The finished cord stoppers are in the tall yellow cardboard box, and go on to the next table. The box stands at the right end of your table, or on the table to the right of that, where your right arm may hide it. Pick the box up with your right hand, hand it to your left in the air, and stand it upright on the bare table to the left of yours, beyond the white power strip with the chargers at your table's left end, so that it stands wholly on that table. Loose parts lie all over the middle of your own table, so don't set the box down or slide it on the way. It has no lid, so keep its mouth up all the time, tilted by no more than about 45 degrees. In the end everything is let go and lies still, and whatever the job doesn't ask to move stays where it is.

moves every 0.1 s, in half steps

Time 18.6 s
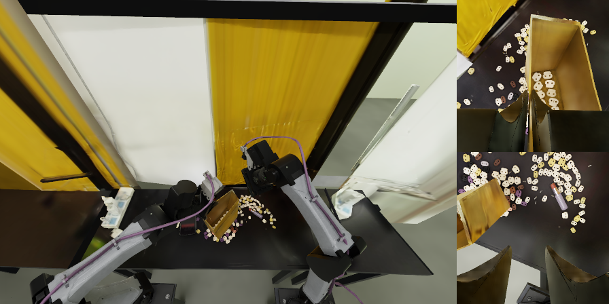C545 R527642339477587543591505540035 L491648330567546557563504423004

L401522499492460505497
L400520499492460503497
L401520499492460503497
L401522499492460503497
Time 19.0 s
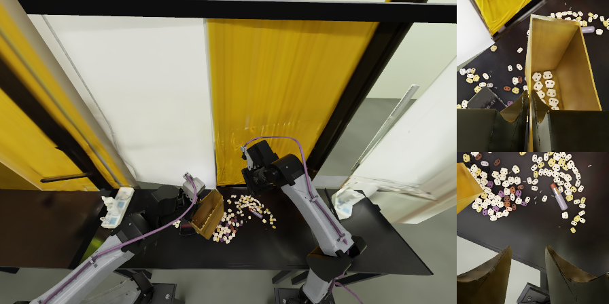C545 R527642339477587543591505540035 L476646329557546568576503435004

L403522499492460503497
L403522499492460503497
L403522499492460503497
L403524497492460503497
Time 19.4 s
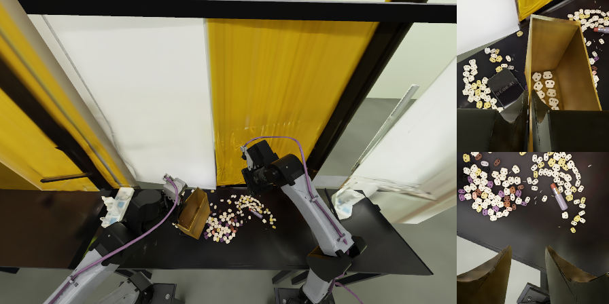C545 R527642339477587543591505540035 L462645328544545577586503449004

L405524497490460503497
L405524497490460503497
L405522497490460503497
L407520495492462503497
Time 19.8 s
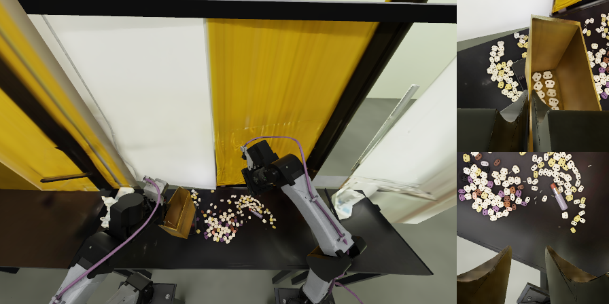C545 R527642339477587543591505540035 L448644327531546583593503464004

L409518494492464501497
L409516492492464501497
L415518492492468501497
L419514491492472501497
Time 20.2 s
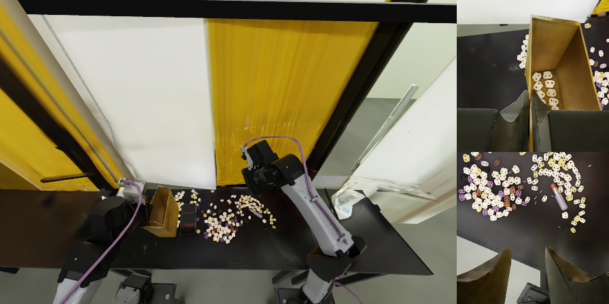C545 R527642339477587543591505540035 L432644326511546588599502486004

L419510491494474501497
L421510491492474501497
L423504491494476501497
L423500491496478500497
